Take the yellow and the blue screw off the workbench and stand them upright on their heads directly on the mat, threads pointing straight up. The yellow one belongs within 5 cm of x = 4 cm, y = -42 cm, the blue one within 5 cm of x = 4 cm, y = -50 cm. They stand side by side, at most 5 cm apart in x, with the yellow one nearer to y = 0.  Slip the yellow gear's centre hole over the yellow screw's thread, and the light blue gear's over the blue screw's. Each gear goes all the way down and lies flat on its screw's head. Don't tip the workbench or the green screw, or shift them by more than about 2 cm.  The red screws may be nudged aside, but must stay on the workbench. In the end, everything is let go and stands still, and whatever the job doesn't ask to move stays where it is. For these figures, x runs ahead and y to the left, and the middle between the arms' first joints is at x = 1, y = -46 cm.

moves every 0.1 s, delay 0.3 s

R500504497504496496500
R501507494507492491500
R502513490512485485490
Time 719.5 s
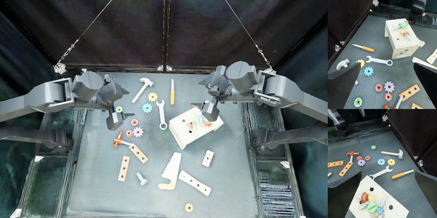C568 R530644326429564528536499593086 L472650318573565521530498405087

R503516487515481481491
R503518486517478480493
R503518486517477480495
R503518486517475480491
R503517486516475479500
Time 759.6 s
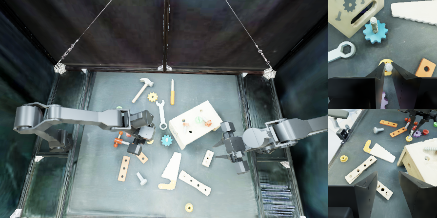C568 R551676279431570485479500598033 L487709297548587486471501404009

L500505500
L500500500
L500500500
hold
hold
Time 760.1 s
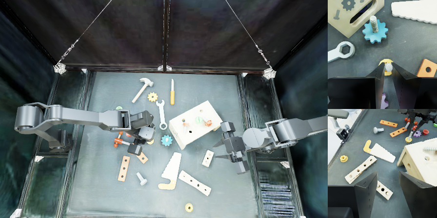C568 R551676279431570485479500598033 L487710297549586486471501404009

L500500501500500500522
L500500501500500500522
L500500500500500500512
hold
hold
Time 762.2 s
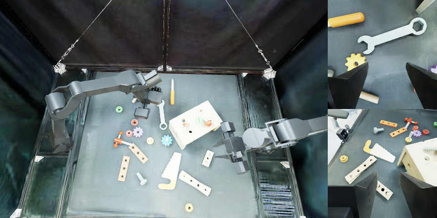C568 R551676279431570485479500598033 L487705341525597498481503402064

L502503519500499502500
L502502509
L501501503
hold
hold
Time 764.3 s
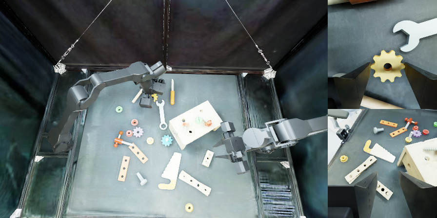C568 R551676279431570485479500598033 L488719357518598498483501401053

hold
L499489497500499500507
L499478494
L499476476500496500500
L498480460500494501500
L497486448500493501500
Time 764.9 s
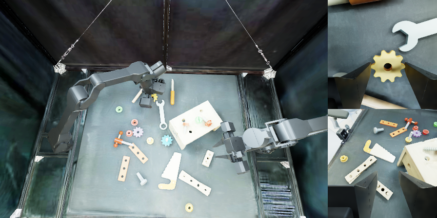C568 R551676279431570485479500598033 L487717356518598498483501401052

L497488446500493500500
L496488445500493500500
L497488445500493500500
L497488445499494500500
L496488445499495500500
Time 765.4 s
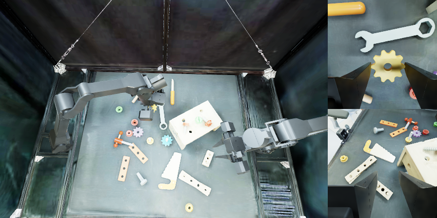C568 R551676279431570485479500598033 L487708335517598500493501400052

L497489448500496499500
L497490450500496499500
L498495462500497499500
L498499471499498500500
L498505486
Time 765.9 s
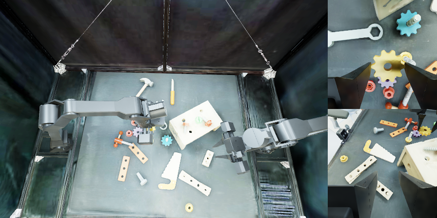C568 R551676279431570485479500598033 L487701307518598501502501400052

L500508495
L500506499
L500503500
hold
hold
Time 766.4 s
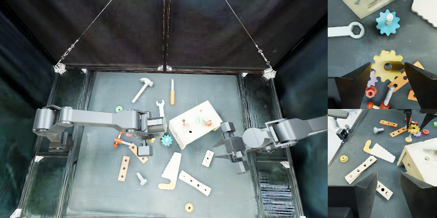C568 R551676279431570485479500598033 L486702298518598501505500400052

hold
L500502500
L500503500
L499504500500499500500
L499505500
L500505500
L500505500
L500504499
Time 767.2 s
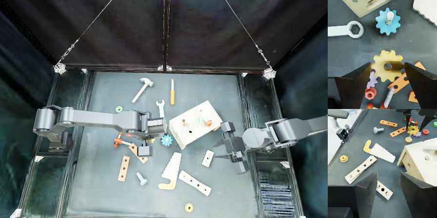C568 R551676279431570485479500598033 L486704298518598501505500400052

L500504500
L500504500
L500505501
L500504500
L500502500
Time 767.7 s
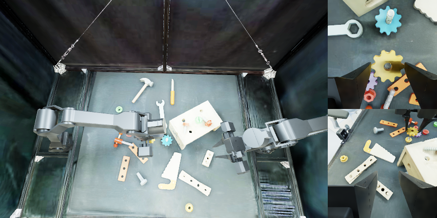C568 R551676279431570485479500598033 L486706297518598501505500400052

hold
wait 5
L500508500
L500517500
L500518500
L500514500
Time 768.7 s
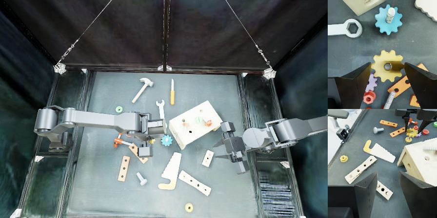C568 R551676279431570485479500598033 L486707298518598501505500400052

L500511500
L500508501
L500506500
L500505499
L500503500
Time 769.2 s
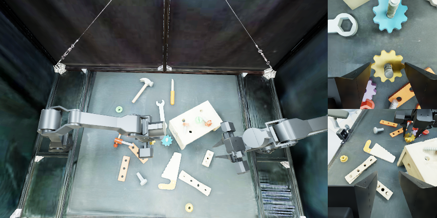C568 R551676279431570485479500598033 L486714298518598501505500400052

L500503500
L500502500501500500514
L499501500500500500514
L499500500500500500509
hold
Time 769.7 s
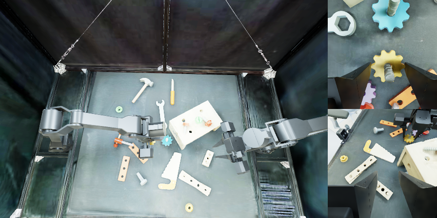C568 R551676279431570485479500598033 L486716298518598502505501400055

hold
hold
hold
L499490500
L498480500
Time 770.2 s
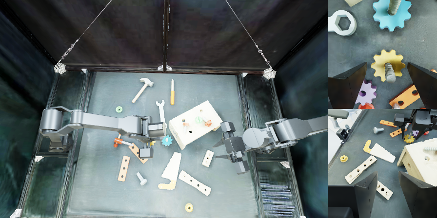C568 R551676279431570485479500598033 L486716298518598502506501400066

L491471500
L482468499
L473467499
L468467499
L470472499
L476477499
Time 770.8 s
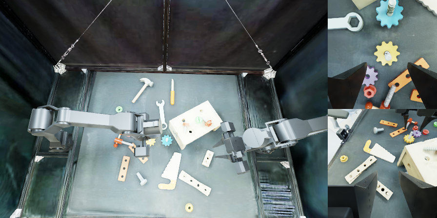C568 R551676279431570485479500598033 L481704298519598502506501400066

L483485499
L489489499
L494495500
L498498499
hold
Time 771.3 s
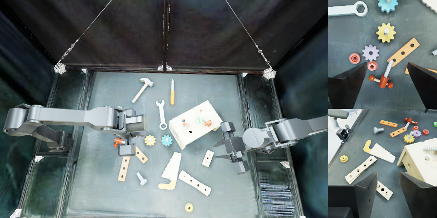C568 R551676279431570485479500598033 L470692297519598502506501400066

hold
hold
hold
hold
hold
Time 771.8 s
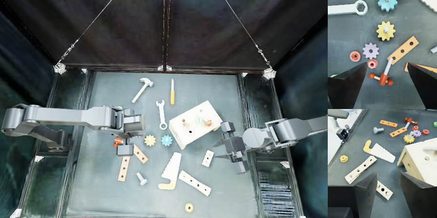C568 R551676279431570485479500598033 L469691297519598502505501400066

hold
hold
hold
hold
hold
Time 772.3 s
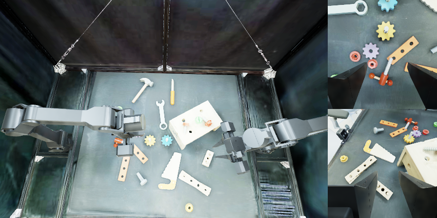C568 R551676279431570485479500598033 L469691297519598502506501400066

hold
hold
hold
hold
hold
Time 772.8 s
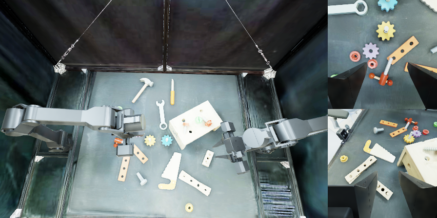C568 R551676279431570485479500598033 L468691297519598502506501400066

done
